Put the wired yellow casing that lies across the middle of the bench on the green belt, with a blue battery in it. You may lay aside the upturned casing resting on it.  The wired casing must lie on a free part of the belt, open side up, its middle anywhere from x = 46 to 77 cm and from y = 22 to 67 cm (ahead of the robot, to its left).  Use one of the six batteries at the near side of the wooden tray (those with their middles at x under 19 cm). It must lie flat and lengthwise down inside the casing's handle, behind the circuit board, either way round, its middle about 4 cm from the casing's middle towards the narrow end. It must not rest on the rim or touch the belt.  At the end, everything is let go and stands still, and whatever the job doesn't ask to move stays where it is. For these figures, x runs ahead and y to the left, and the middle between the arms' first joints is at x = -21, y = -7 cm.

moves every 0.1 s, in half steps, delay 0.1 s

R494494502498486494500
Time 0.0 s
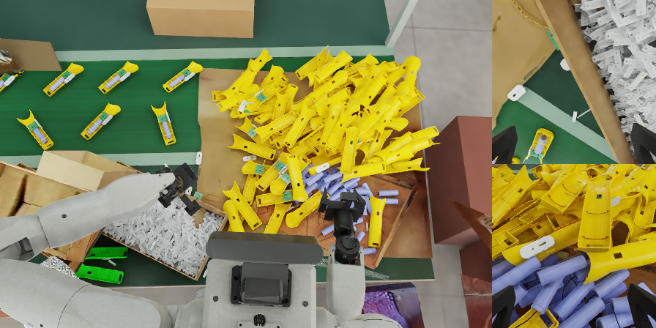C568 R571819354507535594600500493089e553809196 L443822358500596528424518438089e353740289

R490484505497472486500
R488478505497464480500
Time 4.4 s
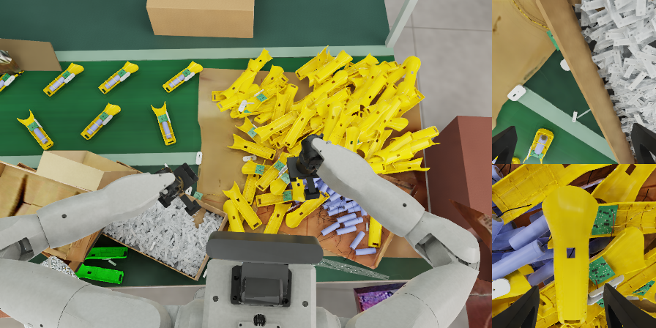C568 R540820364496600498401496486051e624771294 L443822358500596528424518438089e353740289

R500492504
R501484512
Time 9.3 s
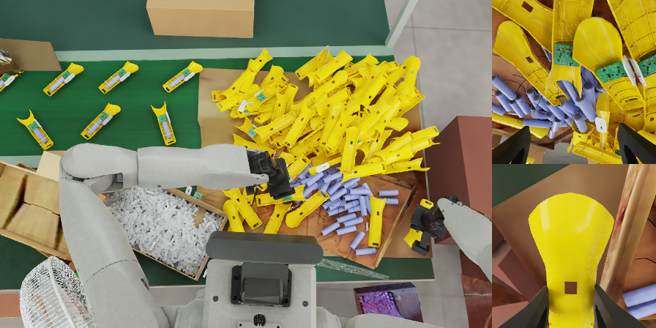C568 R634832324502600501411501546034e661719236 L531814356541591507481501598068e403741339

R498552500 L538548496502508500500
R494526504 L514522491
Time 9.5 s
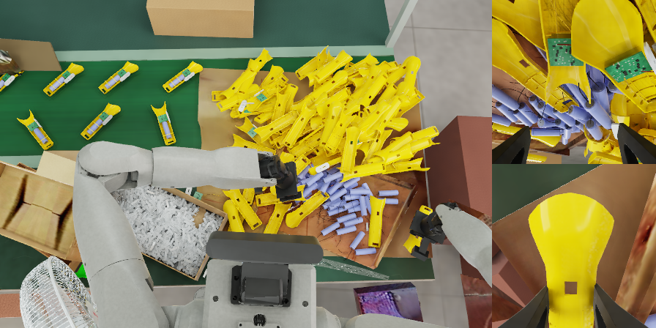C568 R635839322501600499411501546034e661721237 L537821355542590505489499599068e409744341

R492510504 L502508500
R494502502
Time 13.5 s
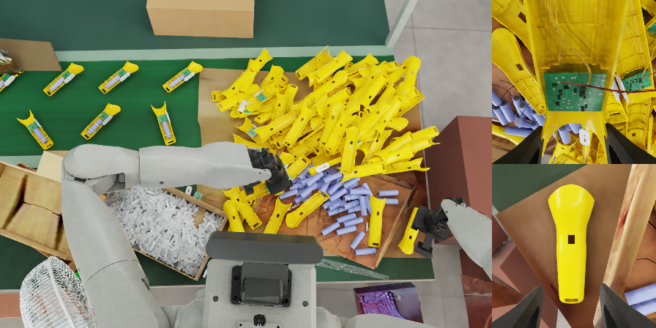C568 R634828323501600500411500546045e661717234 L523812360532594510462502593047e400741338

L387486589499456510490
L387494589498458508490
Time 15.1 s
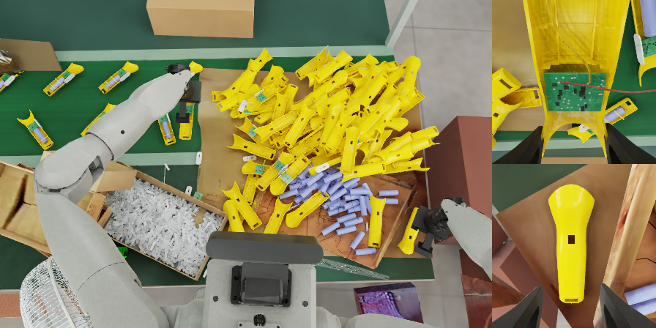C568 R634828323501600500411500546045e661717234 L446816436500597524400499501047e391739333

L446552561498478500490
L467566544498488498490
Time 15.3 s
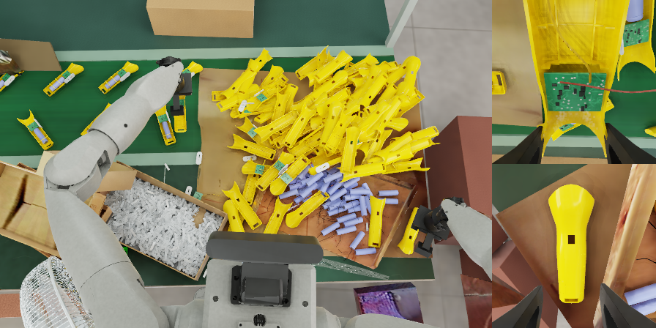C568 R634828323501600500411500546045e661717234 L438820444496597524401499490047e395740335

L485564523
L493558510
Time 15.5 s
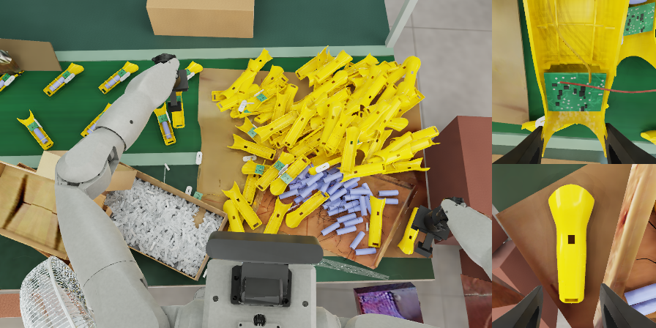C568 R634828323501600500411500546045e661717234 L435825448497597524401500486047e400743337

L498534502
L500512502
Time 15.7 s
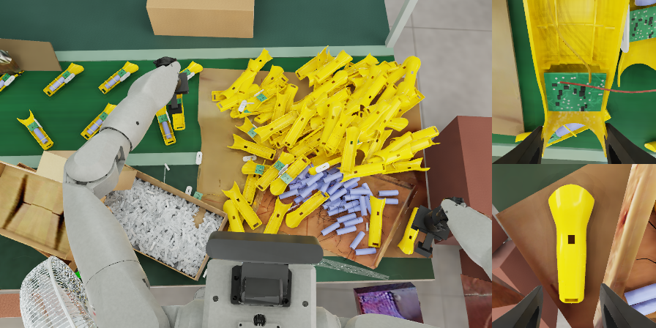C568 R634828323501600500411500546045e661717234 L435830448497597523401500486047e403745338

hold
hold
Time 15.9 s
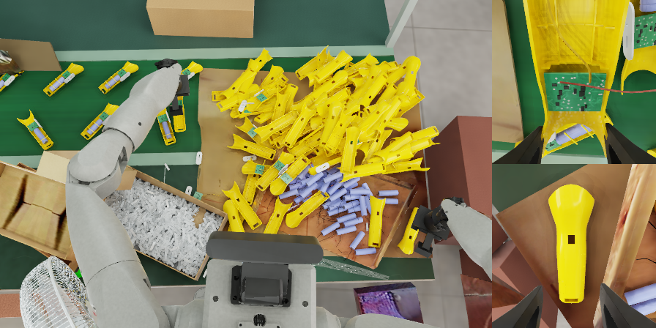C568 R634828323501600500411500546045e661717234 L435832448497597522401500486047e404746338

L498496502
L498496500
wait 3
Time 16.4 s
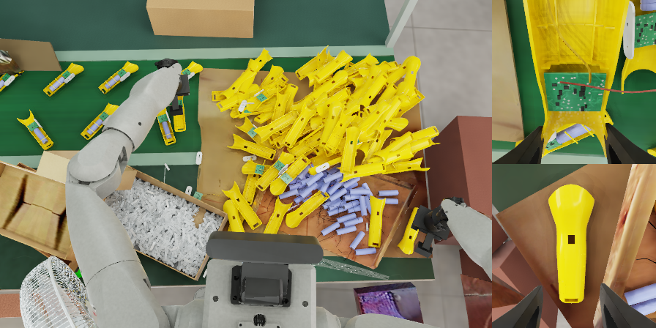C568 R634828323501600500411500546045e661717234 L435832448497597522401500487047e404746338

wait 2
L496520508
L495540516502502500490
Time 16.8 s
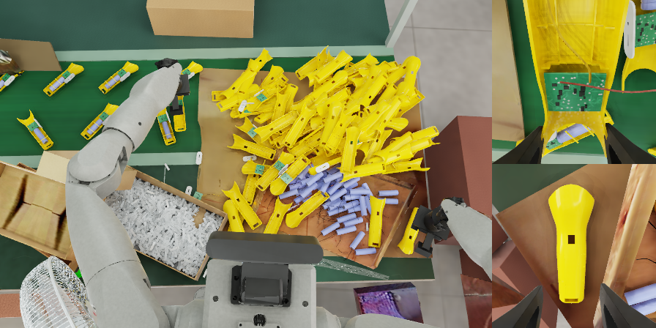C568 R634828323501600500411500546045e661717234 L435832449497597522401500487047e405746338

L493558520
L503572514498504500490
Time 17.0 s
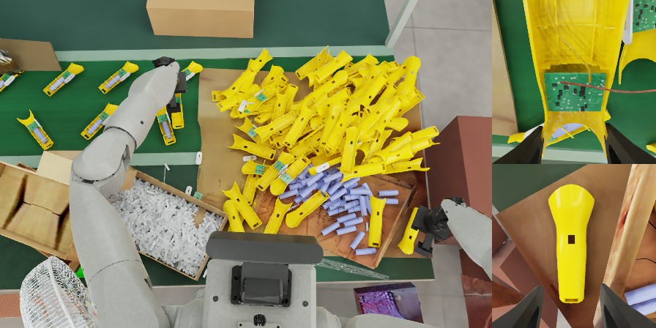C568 R634828323501600500411500546045e661717234 L432833452497597525401500486047e408747339

L510570503
L510558497
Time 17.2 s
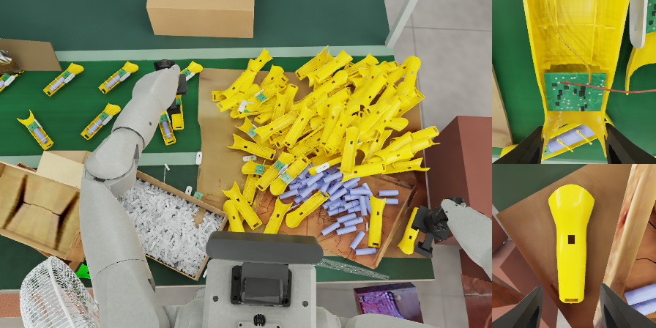C568 R634828323501600500411500546045e661717234 L432840454497597524401500488047e414750340

L510540495e536534496
L504532496e530530494
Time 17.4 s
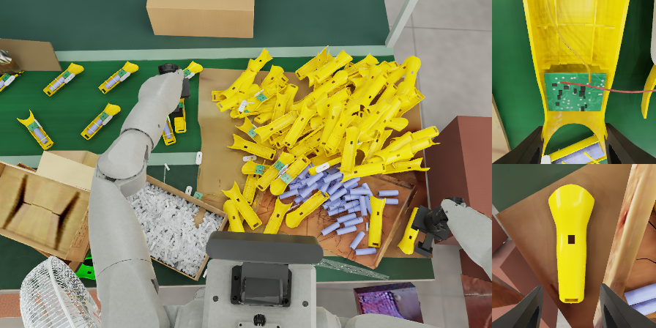C568 R634828323501600500411500546045e661717234 L434845454498597524401500489047e419753341

L500522494
L495518490
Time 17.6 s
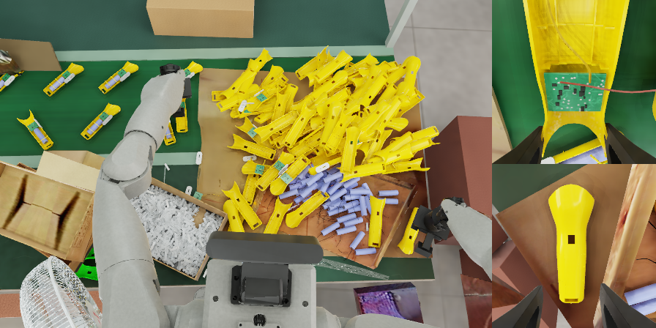C568 R634828323501600500411500546045e661717234 L435846454498597524401501489047e421755340

L498510494
L498506496
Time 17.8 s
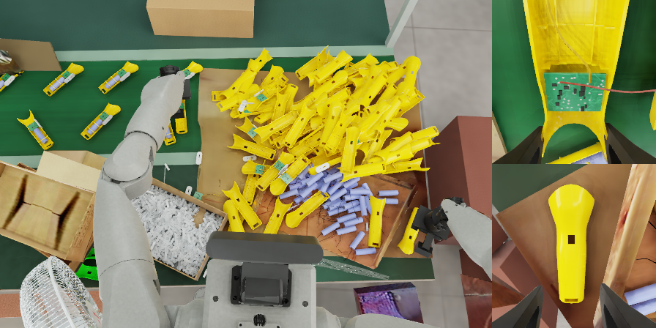C568 R634828323501600500411500546045e661717234 L434847454498597524401500488047e421755340

L500506496
L498506496
L500506496
L500504496
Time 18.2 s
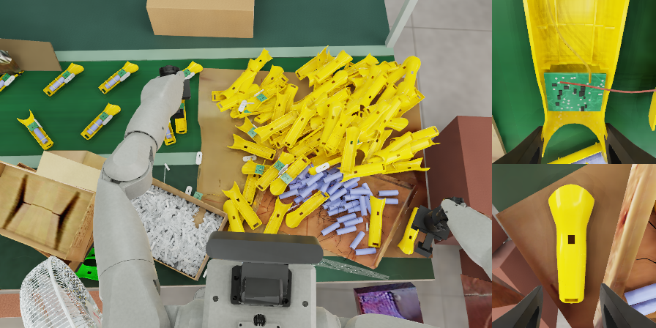C568 R634828323501600500411500546045e661717234 L434847454498597524401500488047e421756340

hold
hold
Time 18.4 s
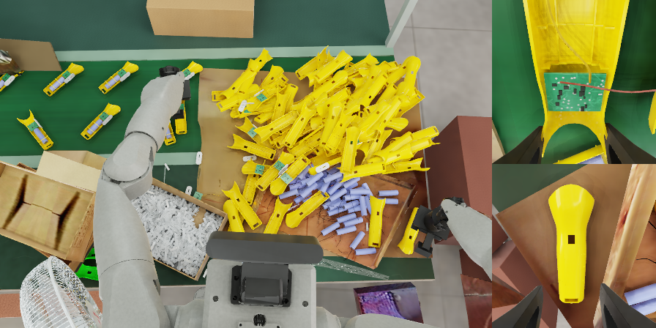C568 R634828323501600500411500546045e661717234 L434848453498597523401500488047e421756340

hold
hold
L502500500500500500526
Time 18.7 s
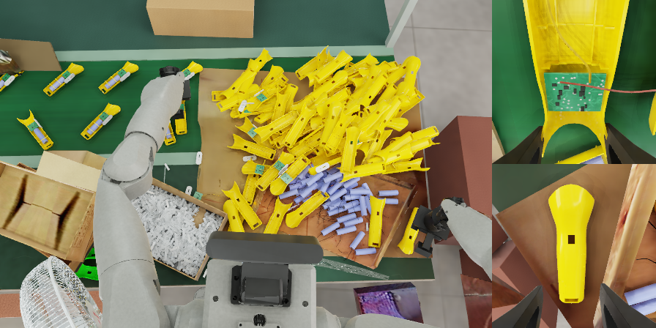C568 R634828323501600500411500546045e661717234 L434848453498597523401500488047e421756340

L500500500500500500526
L500500500500500500520
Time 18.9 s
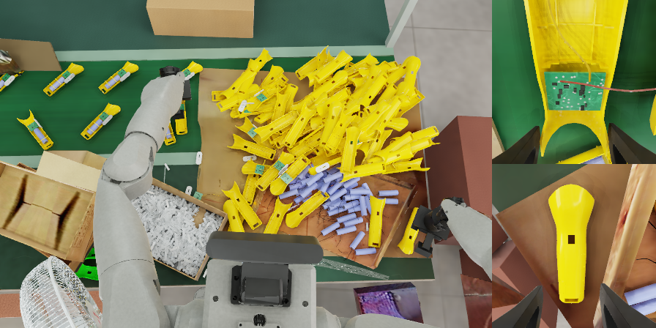C568 R634828323501600500411500546045e661717234 L434848453498597523401500489060e421756340

hold
hold
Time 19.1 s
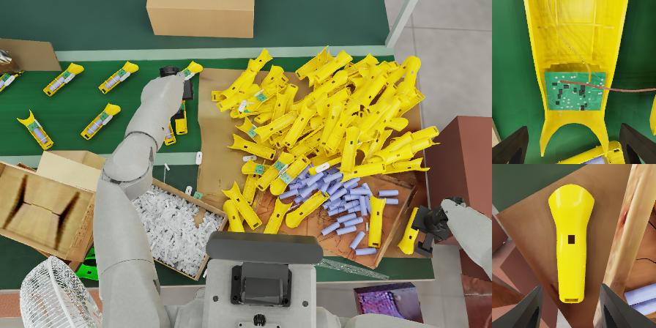C568 R634828323501600500411500546045e661717234 L434848453498597523401500489071e421756340

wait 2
L500476500
L500450500
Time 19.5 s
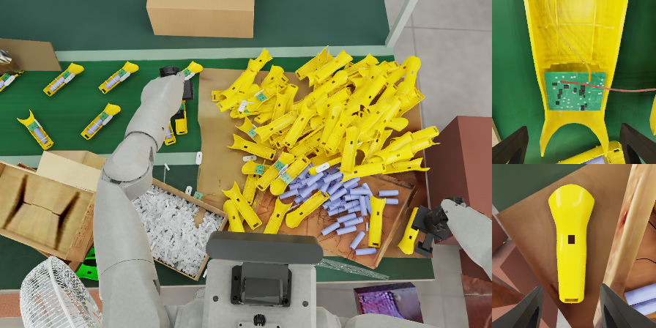C568 R634828323501600500411500546045e661717234 L434848453497597523401500489071e421756340

L506426492
L505410488
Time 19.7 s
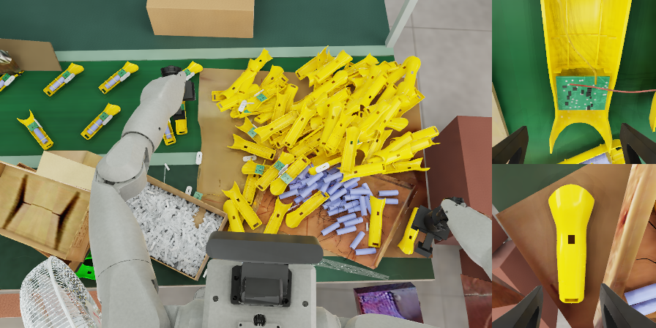C568 R634828323501600500411500546045e661717234 L436844451497598522401499489071e416754339

L528406462
L546414437502502500500
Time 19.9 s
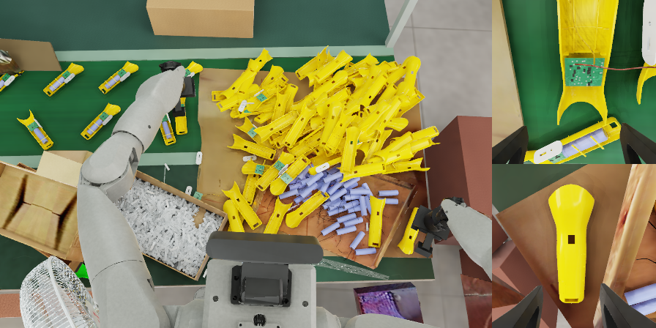C568 R634828323501600500411500546045e661717234 L437835449497597522401499488071e408751338

L573430412502514498500e410458469
L582442399500522498500e420458471
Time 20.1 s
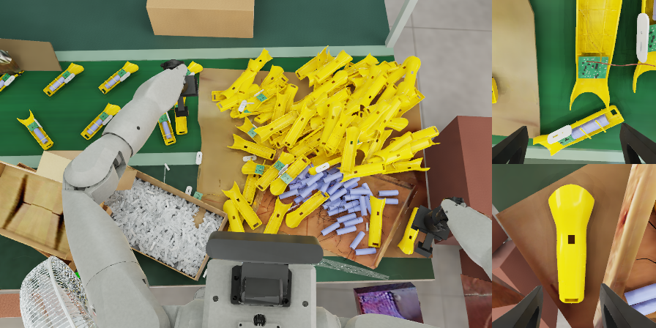C568 R634828323501600500411500546045e661717234 L442827443497597523401500489071e400748335

L586456391500532500500
L588458401504536498500
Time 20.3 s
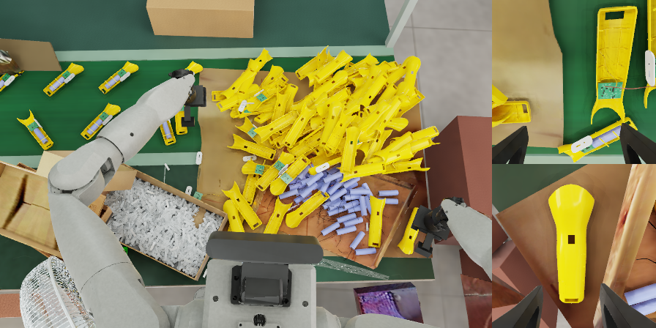C568 R634828323501600500411500546045e661717234 L451824432499598522400499499071e393745332

L585468405504536498500
L582476401502536500500
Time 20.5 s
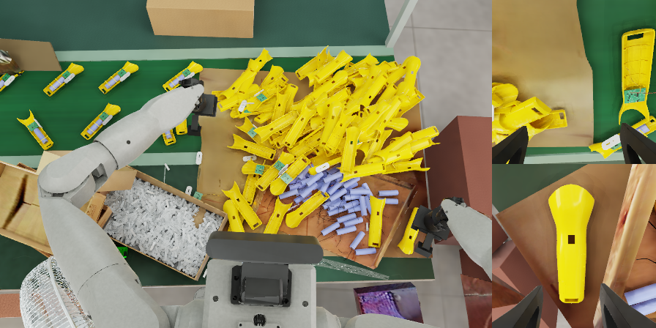C568 R634828323501600500411500546045e661717234 L461820422503597523401501512071e389743330

L584480399500538500500
L588476399500538500500
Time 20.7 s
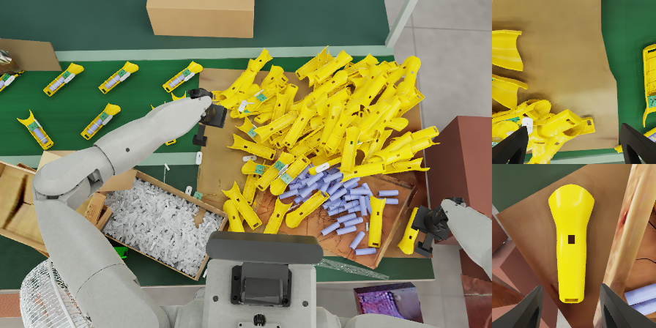C568 R634828323501600500411500546045e661717234 L469819412506597523403501524071e387743329

L590474402502538500500
L591474404502538500500
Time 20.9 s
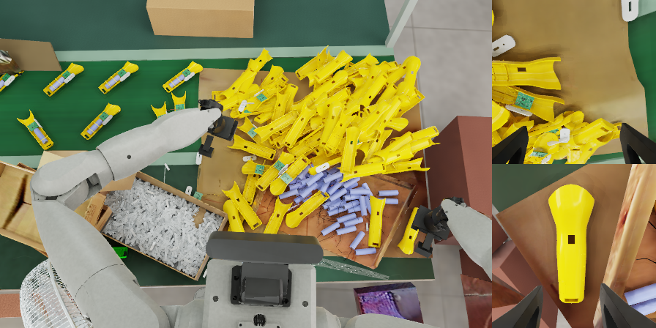C568 R634828323501600500411500546045e661717234 L478817402509597522407501537071e386743328

L593482404500534500500
L597486404500532502500
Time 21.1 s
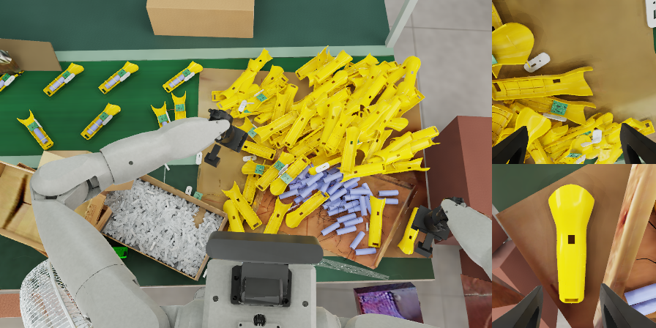C568 R634828323501600500411500546045e661717234 L486815392512597521412500548071e387742329

L606492404500532502495e546498531
L613494405498532500495e558500537
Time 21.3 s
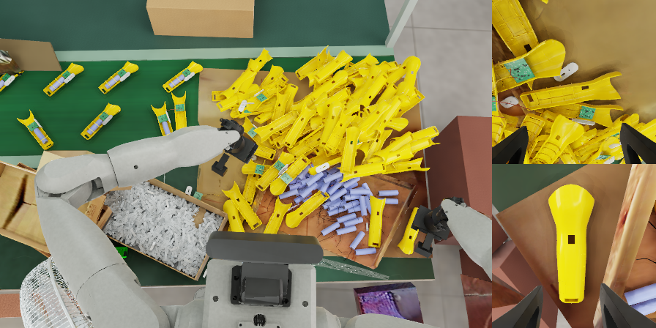C568 R634828323501600500411500546045e661717234 L494814383512597519418499557071e389743330

L615498413498526502491
L615502417498522502495
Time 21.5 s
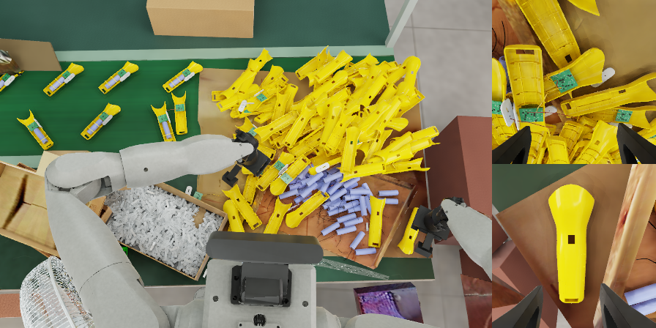C568 R634828323501600500411500546045e661717234 L504815373513598517424499565065e395743334

L619508417498522502492
L619514411496522504494
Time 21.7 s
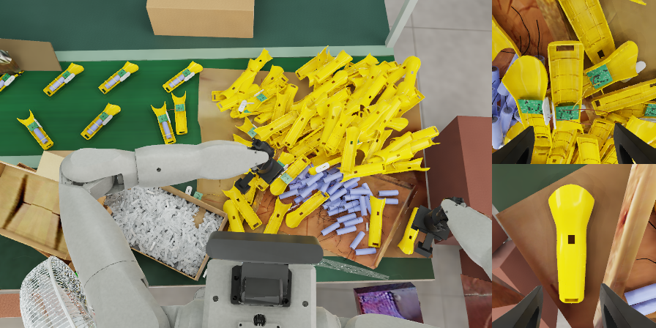C568 R634828323501600500411500546045e661717234 L515815366513598516428499570060e403745338

L619516413496520504491
L623516411494520504494
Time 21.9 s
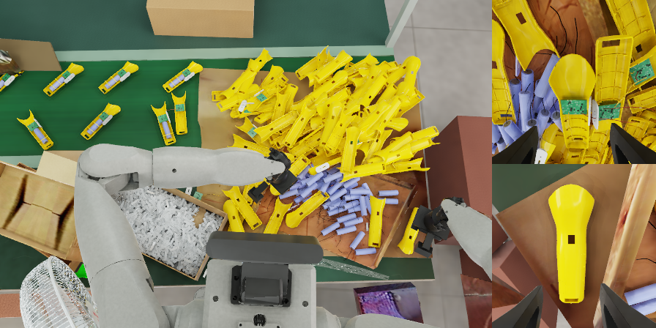C568 R634828323501600500411500546045e661717234 L526816358513598514433498575054e412746341

L621518413494520504491
L621518413496520504494e625536511
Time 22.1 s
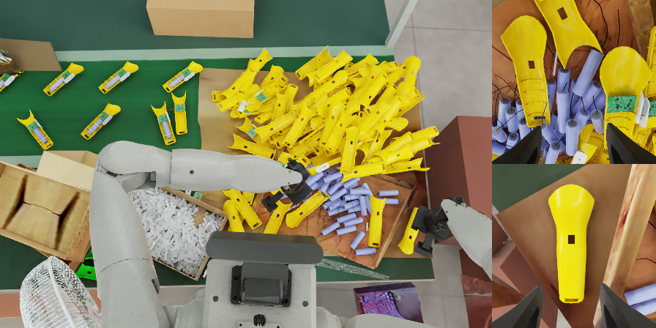C568 R634828323501600500411500546045e661717234 L537818350512599511438499579049e423748343

L621520411496520504491e628540500
L621526405494520504495
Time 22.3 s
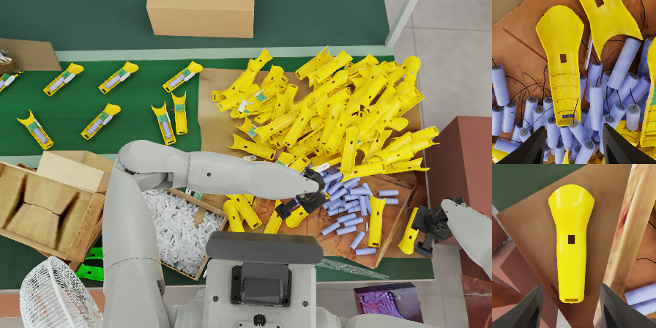C568 R634828323501600500411500546045e661717234 L547819343511599510443498582043e434751344

L603542420494516502495e611542485
L584556435498512502500e593548476
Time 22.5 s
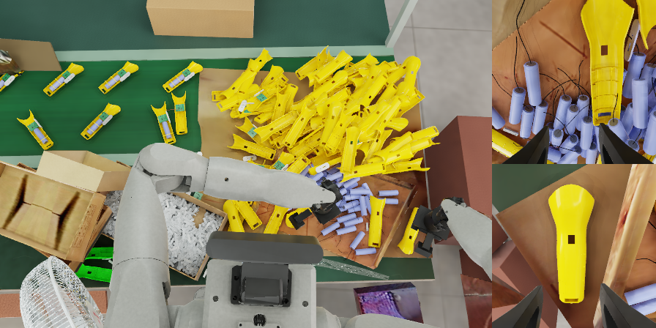C568 R634828323501600500411500546045e661717234 L557822335510599507448499585038e444755344

L553562455
L530560468
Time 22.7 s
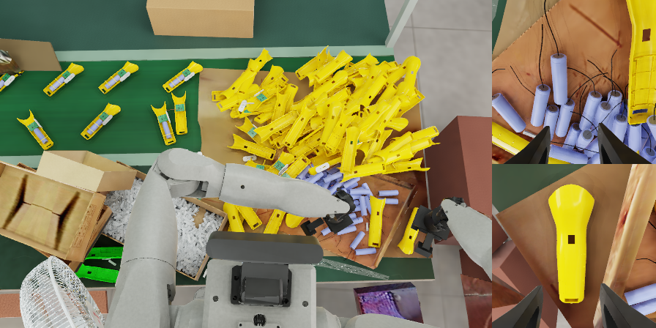C568 R634828323501600500411500546045e661717234 L565827329510599507451499587037e453759342

L514542493
L506530502
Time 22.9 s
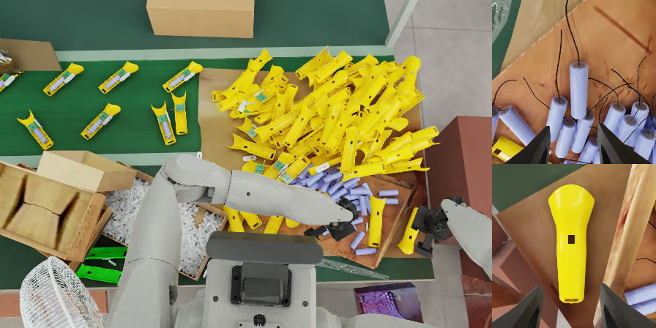C568 R634828323501600500411500546045e661717234 L567834326509599506452500588037e456763340

L504512502e501518490
L502504502e500514492
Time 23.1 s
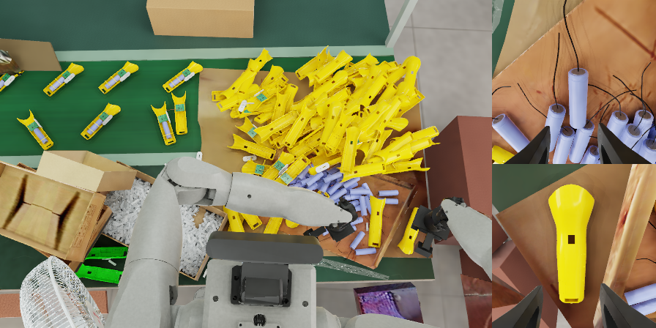C568 R634828323501600500411500546045e661717234 L567836327509599506451499587037e456764339

hold
hold
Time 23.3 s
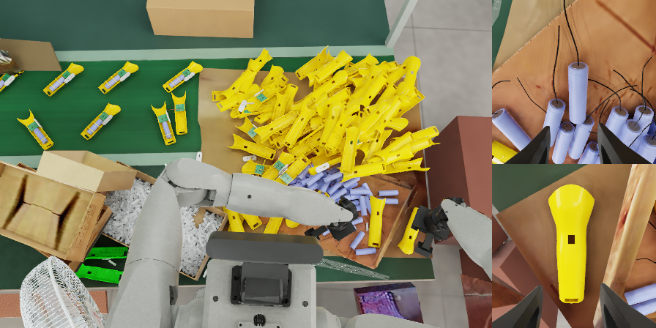C568 R634828323501600500411500546045e661717234 L568835327510599506451500587037e456765338

hold
hold
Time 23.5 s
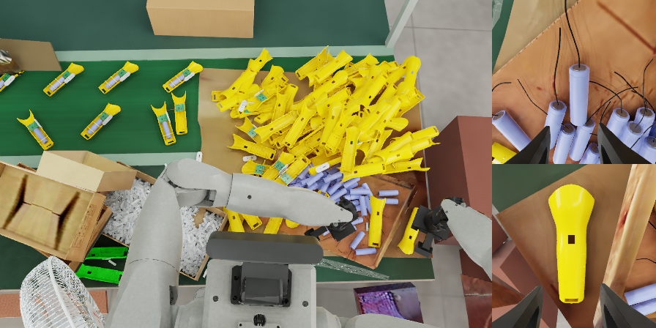C568 R634828323501600500411500546045e661717234 L568836327510599506451500587037e456765338

hold
L492518502
L484538503
L484552499
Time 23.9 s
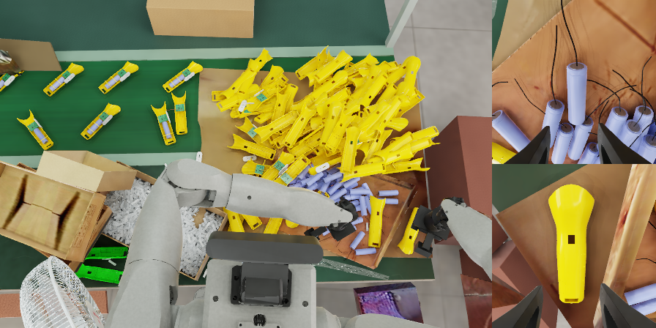C568 R634828323501600500411500546045e661717234 L568837328510599507452499587037e456766338

L486558499
L496542500
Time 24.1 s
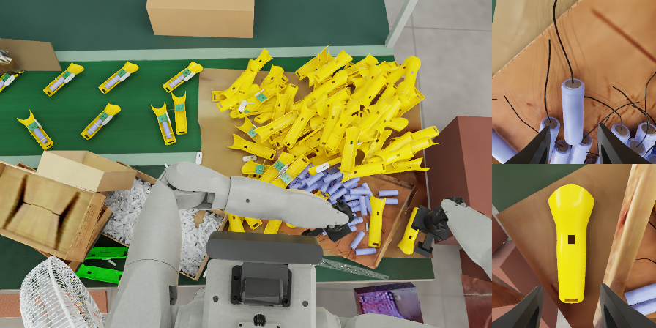C568 R634828323501600500411500546045e661717234 L566842328510599507452499587037e454768336

L500530500
L502516500e499518488
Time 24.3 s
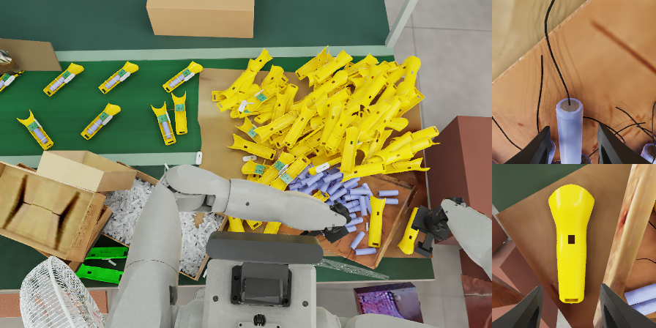C568 R634828323501600500411500546045e661717234 L565847328509599506451499587037e454770335

L500508500e497516488
L502504494498498500474
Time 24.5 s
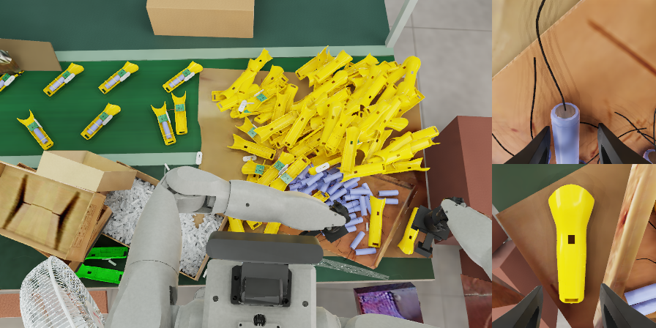C568 R634828323501600500411500546045e661717234 L565848328509599506451499587037e454772334

L500502498498500500474
L500500500500500500486
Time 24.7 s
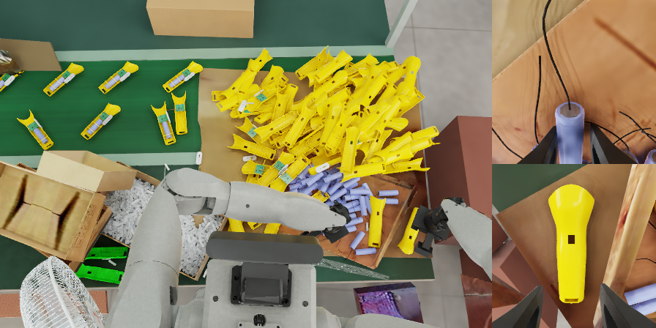C568 R634828323501600500411500546045e661717234 L565848328509599506451499587021e454773334

L500500500500500500493
L502500500500500500493
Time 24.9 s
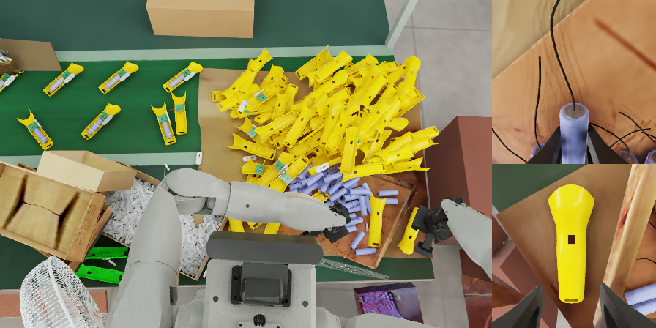C568 R634828323501600500411500546045e661717234 L565848328509599506451499587018e454773334

L500500500500500500493
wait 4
L498476500
L496454502
